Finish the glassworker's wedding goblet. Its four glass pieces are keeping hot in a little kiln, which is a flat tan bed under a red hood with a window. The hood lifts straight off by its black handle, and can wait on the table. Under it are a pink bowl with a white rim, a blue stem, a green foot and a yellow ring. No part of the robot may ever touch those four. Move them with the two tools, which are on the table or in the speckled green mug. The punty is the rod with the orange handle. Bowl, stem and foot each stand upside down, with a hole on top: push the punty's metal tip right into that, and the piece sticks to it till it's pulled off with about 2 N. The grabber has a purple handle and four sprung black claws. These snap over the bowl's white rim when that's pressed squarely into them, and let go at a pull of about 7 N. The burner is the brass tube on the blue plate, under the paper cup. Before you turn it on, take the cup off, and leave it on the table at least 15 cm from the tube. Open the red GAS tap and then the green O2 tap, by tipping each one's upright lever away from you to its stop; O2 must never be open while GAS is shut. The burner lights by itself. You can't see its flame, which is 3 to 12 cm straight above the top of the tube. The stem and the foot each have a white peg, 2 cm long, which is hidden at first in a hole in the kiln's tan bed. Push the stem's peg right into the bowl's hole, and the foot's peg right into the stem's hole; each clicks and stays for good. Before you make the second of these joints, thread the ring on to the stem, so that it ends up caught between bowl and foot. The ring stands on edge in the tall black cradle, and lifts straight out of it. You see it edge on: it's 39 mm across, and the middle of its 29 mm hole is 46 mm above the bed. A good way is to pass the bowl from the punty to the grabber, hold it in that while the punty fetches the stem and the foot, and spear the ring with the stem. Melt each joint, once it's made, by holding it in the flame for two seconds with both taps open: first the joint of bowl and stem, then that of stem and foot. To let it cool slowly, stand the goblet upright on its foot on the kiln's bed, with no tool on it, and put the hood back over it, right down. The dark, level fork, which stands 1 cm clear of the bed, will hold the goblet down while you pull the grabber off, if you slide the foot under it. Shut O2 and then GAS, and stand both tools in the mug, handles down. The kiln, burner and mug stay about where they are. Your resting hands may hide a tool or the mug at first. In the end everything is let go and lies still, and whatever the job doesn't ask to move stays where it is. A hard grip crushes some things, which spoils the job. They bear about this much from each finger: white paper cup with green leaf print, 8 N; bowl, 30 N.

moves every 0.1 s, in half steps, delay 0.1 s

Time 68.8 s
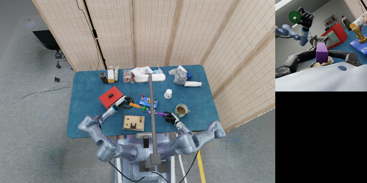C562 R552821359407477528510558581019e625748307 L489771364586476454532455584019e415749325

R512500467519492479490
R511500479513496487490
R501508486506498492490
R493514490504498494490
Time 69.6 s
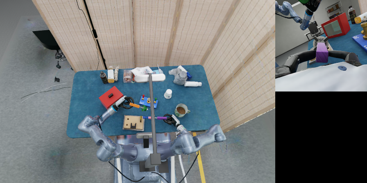C562 R552823353402490519513543590019e625751302 L489771364586476454532455584019e415749325

R496512494502500498490
R498508496
R500504498
hold
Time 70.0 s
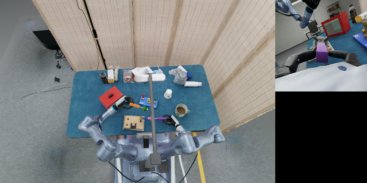C562 R551825352402491518513541590019e624753302 L489771364586476454532455584019e415749325

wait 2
R490502499
R478504499
R472502500
R472504502
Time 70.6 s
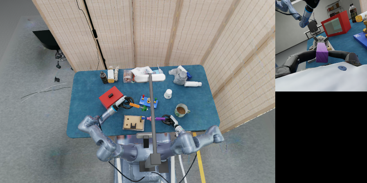C562 R548826352402491518513541590019e624755302 L489771364586476454532455584019e415749325

R472504502
R472502502
R472502502
R472504502
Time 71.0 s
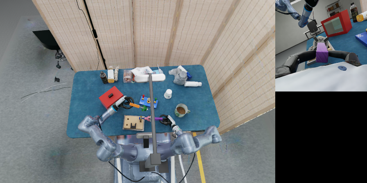C562 R543826352402491519513541590019e622758302 L489771364586476454532455584019e415749325

R482502501
R492500500
R498490500
R498480500
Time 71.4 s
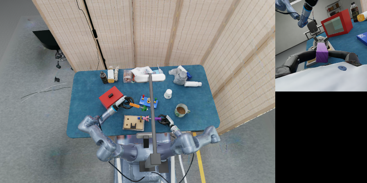C562 R540827352402491519513541590019e621759302 L489771364586476454532455584019e415749325

R502470502
R504466502
R502460502
R502456502
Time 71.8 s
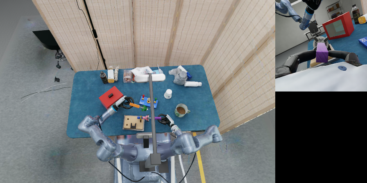C562 R540820352402491518513542590019e623755303 L489771364586476454532455584019e415749325

R524466507491496510490
R546480510483490517490
R558500505481486515490
R558506499479488517490
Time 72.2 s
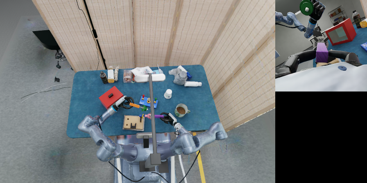C562 R546814354403481518506551586019e626745305 L489771364586476454532455584019e415749325

R554504493477492517490
R549496491477496519490
R547490491475498521490
R547490491477498521490
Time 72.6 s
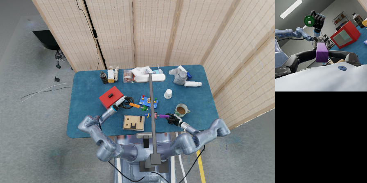C562 R557814353408468521494566575019e626738309 L489771364586476454532455584019e416749325

R545492490481496521490 L518512497
R537494490483496517490 L532522494500500498490
R525496491487496513490 L534526494
R512496497494496508490 L518516499
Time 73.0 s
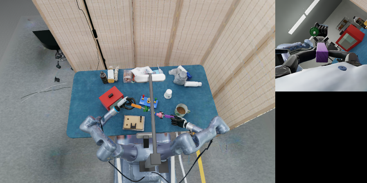C562 R566812352413458527483575564019e625736312 L493773363585475454532455584019e417752325

R510498497494498506490 L514512499500500498490
R512496497492500508490 L516512499
R514498497494498508490 L518512497
R510498499496498508490 L514510499
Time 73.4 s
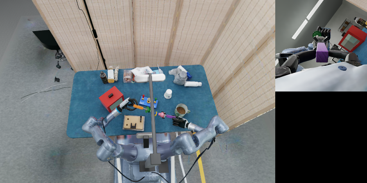C562 R569812351416455529478578559019e625737313 L496776362585474454531455584019e420756325

R508498498496498506490 L512510501
R508498496494498506490 L512510501500500498490
R510498497496500504490 L512510499
R508498496496500504490 L512510497
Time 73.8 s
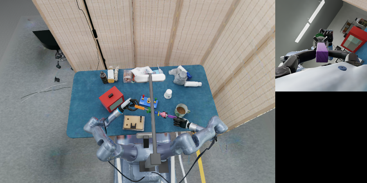C562 R571811351418452530474579556019e624739313 L499778362585473454531454584019e422758325

R506500498 L506506500
hold
hold
hold
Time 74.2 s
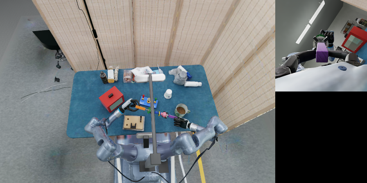C562 R572811351418451531473580554019e624739313 L500779362585473454531454584019e423760325

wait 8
L508506498
L518514497500500498490
L520514497
L516510497
L514506499
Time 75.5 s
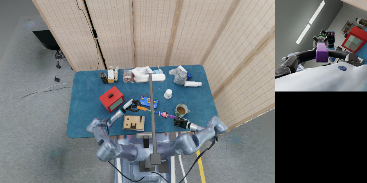C562 R572811351418451531473580554019e624739313 L503781362585473454530454583019e425762324

L516508497
L516508497
L516508497
L516506499
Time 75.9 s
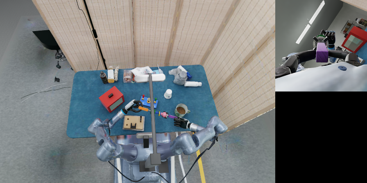C562 R572811351418451531473580554020e624739313 L506782361585472454530454583019e427764324

L516508497
L510506499
L504506498
R496496500 L504504498
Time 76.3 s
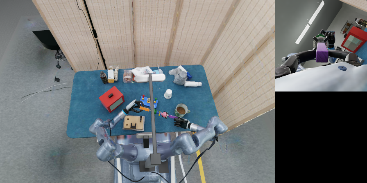C562 R572812351418452532474580554020e624739313 L508783361585472455530454584019e429765324

R496498500 L504504498
R496498500 L494500498
R496498500 L486496499
L476492501
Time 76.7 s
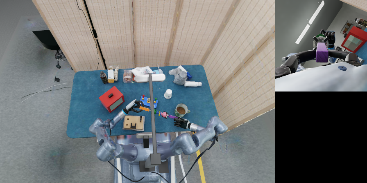C562 R572811351418452531474580554020e624739313 L508782361585472454530454583019e428765324

L472490502
R504502502 L478490503
R506504502 L480490503
R504504502 L482490501
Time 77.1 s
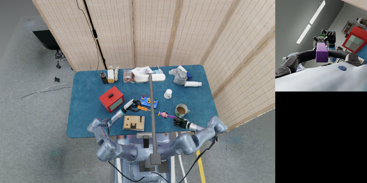C562 R571811351418451531473579554020e624739313 L504781362585473454530454583019e426762324

L480490501
L482492499
L484492499
L484492499
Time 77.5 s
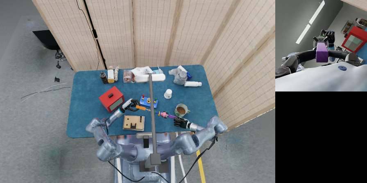C562 R572811351418451531473580554020e624739313 L501780362585473454530454584019e424761324

L484492499
L490494497
L494496498
L496498498
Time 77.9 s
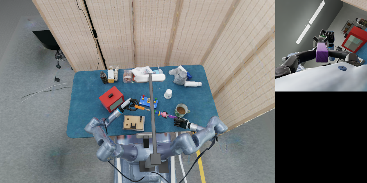C562 R572811351418451531473580554020e624739313 L499779363585473454530454584019e423760324

L496498498
L496500498
L496500498
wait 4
R504504504496508498490 L470502498505498512490
R510508509490516495490 L440502497513494525490
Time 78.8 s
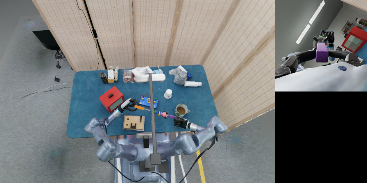C562 R572811351418452532474580554020e624739313 L497779362585474454531454583019e422759324

R512504509490514495490 L448500501511494521490
R489498523490516493490 L450500499511496521490
R466492540486522491490 L438504497515496527490
R470488536490518495490 L448502501511494519490
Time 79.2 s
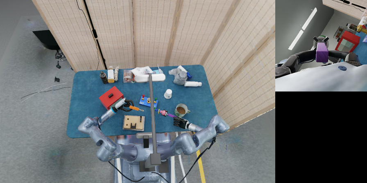C562 R570812354421458545484585550020e625734314 L486779362589493456536452580019e414751323

R472494541492514500490 L456502498509496517490
R463502550492512502490 L452504495511496521490
R455496554494512504490 L446500499513494523490
R461510550490516501490 L444500497513496523490
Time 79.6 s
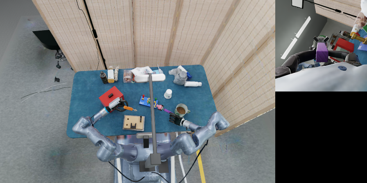C562 R563811363426462555489588546020e623730317 L476780362591510459540451577019e409743320

R468518542488518499490 L442502497513496523490
R474518537488516499490 L448502499511494521490
R485510521492510502490 L472500500505498512490
R493508514496508498490 L478500499506498508490
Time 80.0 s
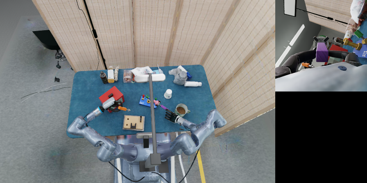C562 R557814371433466566494591541020e621731321 L465781361589526463545451575019e405736318

R497510510496508494490 L476502499507498510490
R495508510496510496490 L474502501505498510490
R496506508496508498490 L480500501506498508490
R498504508496508498490 L484500499504498508490
